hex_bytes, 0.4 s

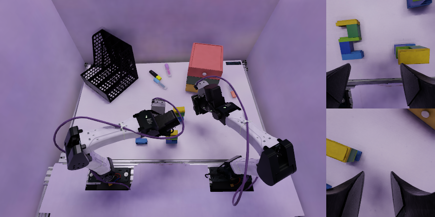R 162 804 499, -33 66 68, 90 0 43, 43. L -52 785 366, 0 78 62, 100 6 -7, 82. Camera 952, -2 86 52, 100 2 0

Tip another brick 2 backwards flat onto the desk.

8008008008008008007AF792A2179E800B80811000
